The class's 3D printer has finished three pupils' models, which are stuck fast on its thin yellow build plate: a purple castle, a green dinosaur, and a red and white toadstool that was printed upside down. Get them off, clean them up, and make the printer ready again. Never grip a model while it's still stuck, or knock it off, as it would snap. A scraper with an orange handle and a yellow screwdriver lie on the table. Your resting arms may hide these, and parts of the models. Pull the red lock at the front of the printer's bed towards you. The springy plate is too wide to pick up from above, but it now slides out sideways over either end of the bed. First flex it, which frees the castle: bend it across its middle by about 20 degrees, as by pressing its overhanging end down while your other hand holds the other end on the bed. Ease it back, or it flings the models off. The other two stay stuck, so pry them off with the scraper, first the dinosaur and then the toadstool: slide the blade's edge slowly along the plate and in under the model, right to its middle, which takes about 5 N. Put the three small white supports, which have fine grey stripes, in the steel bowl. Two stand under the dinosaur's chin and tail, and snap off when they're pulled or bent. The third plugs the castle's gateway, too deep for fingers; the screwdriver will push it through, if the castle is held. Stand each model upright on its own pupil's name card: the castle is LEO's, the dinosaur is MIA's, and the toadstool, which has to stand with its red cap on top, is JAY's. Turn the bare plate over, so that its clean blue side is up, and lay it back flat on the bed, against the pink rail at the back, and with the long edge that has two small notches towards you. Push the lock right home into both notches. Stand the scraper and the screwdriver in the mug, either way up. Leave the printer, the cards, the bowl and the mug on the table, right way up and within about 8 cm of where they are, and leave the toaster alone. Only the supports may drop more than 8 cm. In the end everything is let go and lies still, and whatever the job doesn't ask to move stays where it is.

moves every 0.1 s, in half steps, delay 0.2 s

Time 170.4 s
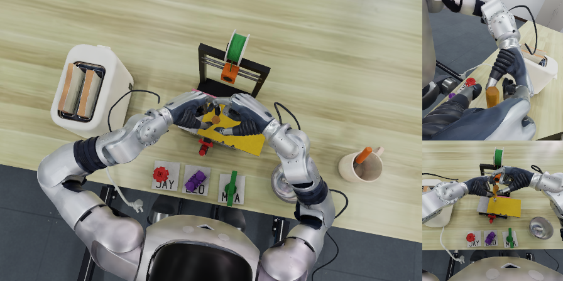C580 R506636285411539478469481593034e562651237 L505646287577554466540501591017e431632257

R500508498500500498488
R500508498500500498488
R498508498500500498488
R498508498
R498508498
R500508498
R500508498
R500506498
R500506498
R500506498
R500506498
R500506498
R500506498
R500506498
R500506498
R500504498
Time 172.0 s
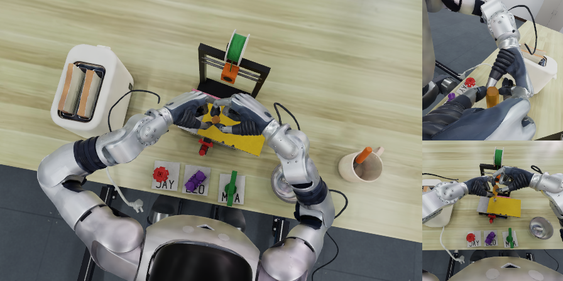C580 R506637285411540479470481593015e562651237 L505647287577554466540501591017e431632257

R500504498
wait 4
L500498500500500500520
L500498500500500500520
L500498500500500500513
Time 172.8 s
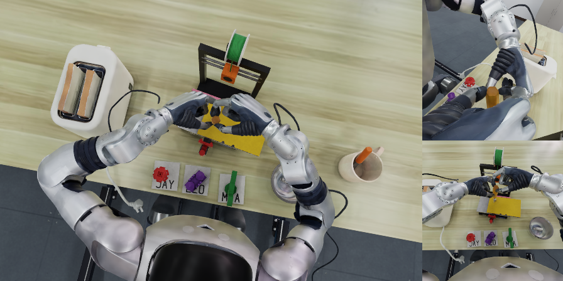C580 R506637285411540479470480593015e562651237 L505647287577554465540501591018e431632257

R500494502
R500492502
R500492502
R500494502
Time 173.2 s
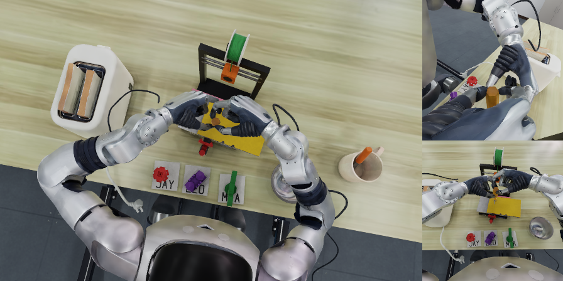C580 R506638284411541478469483593015e562651236 L505646287577554466540501592029e430631256

R500494502
R500492502
R500492502
R500492502
R500494502 L477486508
R500494502 L455472520
R526488497500508502490 L436470530500498498500
R552484493498514502490 L430478531499496496500
R557482490498514502490 L441484525499496494500
R557480488500516502490 L440488527501496494500
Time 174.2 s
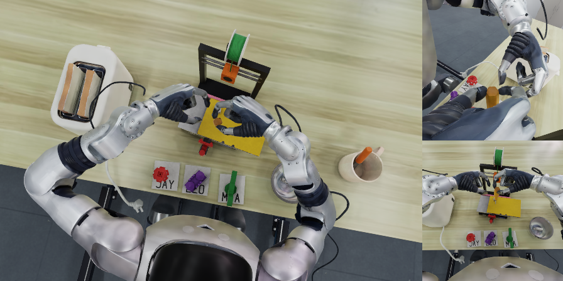C580 R510638284411541481472484595015e564651234 L495643291577555467539502592029e427628252

R561482487500520502490 L434496530501496494500
R567484486500524502490 L425500534501492494500
R547484490500518502490 L447498524501494496500
R550486487500520502490 L445496524501494496500
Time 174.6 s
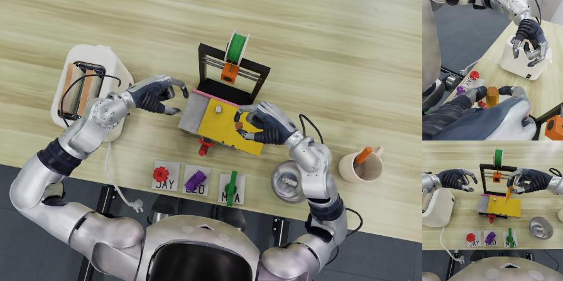C580 R520637281409541490483486598015e568650227 L483642296580552469536502593029e423626247

R560488485498524500490 L436500528501494496500
R574490483498530500490 L421502535501490496500
R553486488500520502490 L442500527502494498500
R554488486500522502490 L441500525502494498500
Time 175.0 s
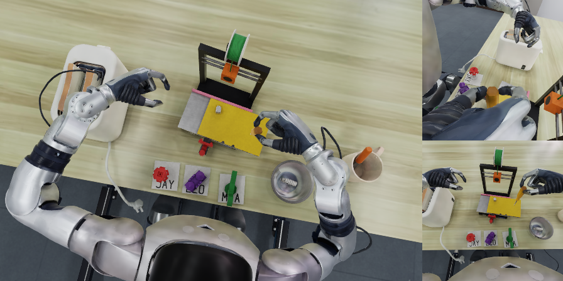C580 R530636278409541502497489599015e571649220 L473642301582549472532501595029e422627245

R564490484500524500490 L436504528499492496500
R576492480498530498490 L422504532499490496500
R555488488502522500490 L441504525500492498500
R559488487500524500490 L468502512
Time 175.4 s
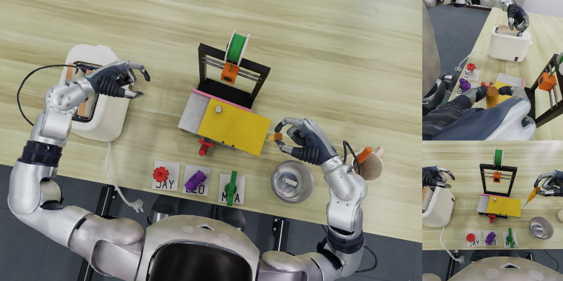C580 R541636275410541513511492599015e572649212 L462643306584547475528500596029e422628245

R568490484498526498490 L490500502
R582492479496532499490
R586490480498534498490
R588490480498534498490
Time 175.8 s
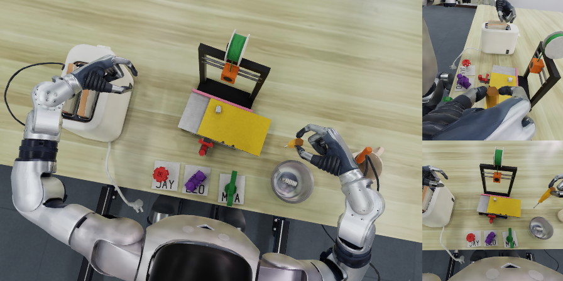C580 R551635272412541525525494597015e573648206 L458643307585548477526500596029e423629246

R588492480497534496490
R588492480498534498490
R588492478495536497490
R588492478495534497490
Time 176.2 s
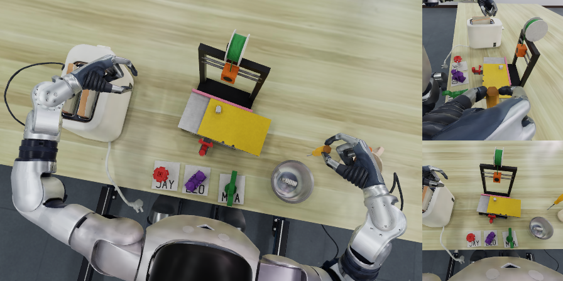C580 R565635268419542540542496590015e572647201 L458643307585548477526500596029e423629246

R590496480495534497490
R590498482496534499490
R588498482495534497490
R587504488495532497490
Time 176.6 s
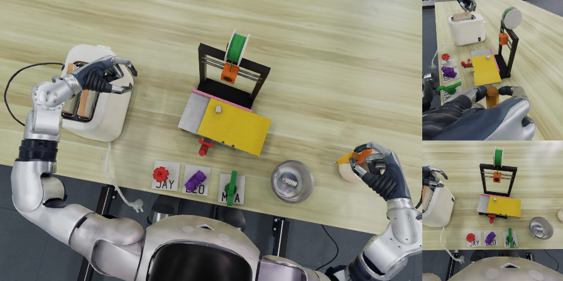C580 R579634265428544553559499581015e573646198 L458643307585548477526500596029e423629246

R589510496495530497490
R586514501495528497490
R559512502495520497490
R549512503497516496490
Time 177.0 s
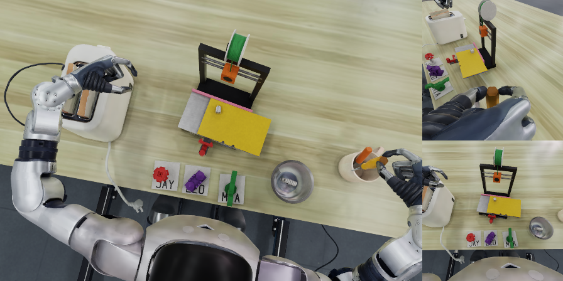C580 R594636264438546564572501569015e573644198 L458643307585548477526500596029e423629246

R544512506497512496490
R544512508497512496490
R538510507497510496490
R531508505497510496490
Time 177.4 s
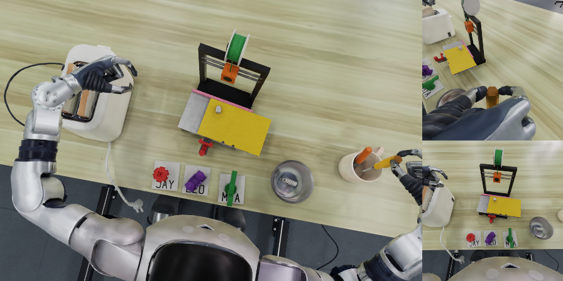C580 R601638265443547568577502563015e574643200 L458643307585548477526500596029e423629246

R527504503497508496490
R523502504497506496490
R521500504499506496490
R521502502499506496490
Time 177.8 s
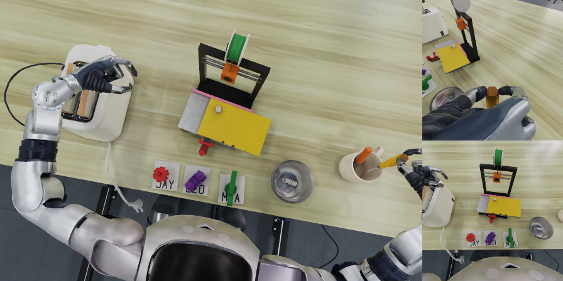C580 R605640266446548570580503560015e575642201 L458643307585548477526500596029e423629246

R521500502499506496490
R516500501499504496490
R510496500
R506494499
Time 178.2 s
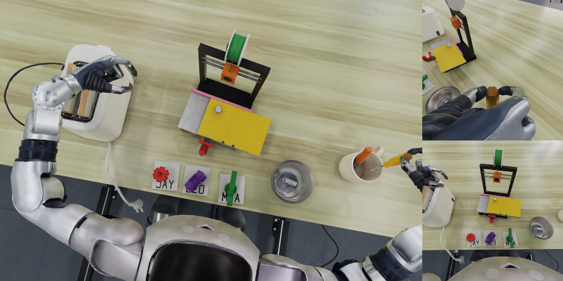C580 R608641267448548571582503558015e575642202 L458643307585548477526500596029e423629246

R504494499
R504494499
R504494499
R504494499
R504494499
R504494499
R502496500
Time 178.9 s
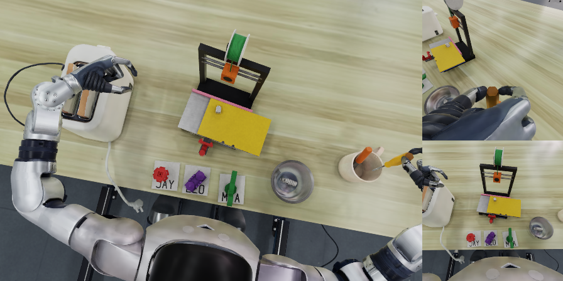C580 R608641267449548571582502558015e575642203 L458643307585548477526500596029e423629246

hold
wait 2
R502528500
R502558500
R500552500
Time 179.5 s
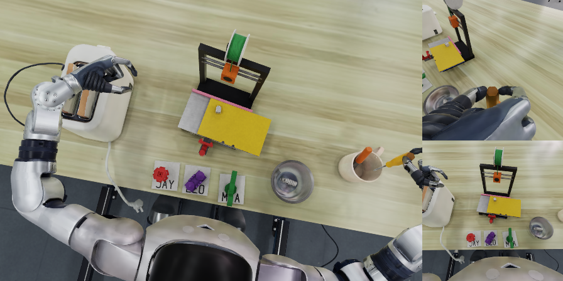C580 R609641267449549571582501557015e575643202 L458643307585548477526500596029e423629246

R500552500
R500552500
R498556498
R498546498
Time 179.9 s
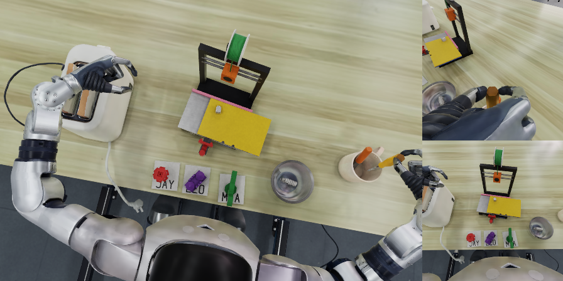C580 R609651267450548572582501557015e573647202 L458643307585548477526500596029e423629246

R498538500
R500534500
R500530500
R498522500
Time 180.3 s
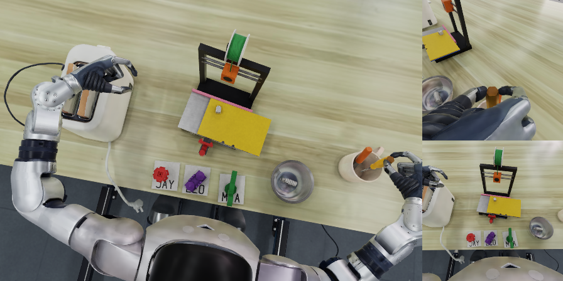C580 R609658267450549571582501557015e571650202 L458643307585548477526500596030e423629246

R496520501
R496518503
R498520500
R498518500
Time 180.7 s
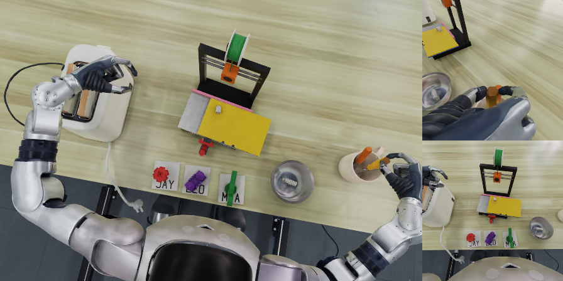C580 R609662266450549571582501557015e571651202 L458643307585548477526500596030e423629246

R496512503500500500520
R496506503500500500520
R496502503500498502513
R496502503
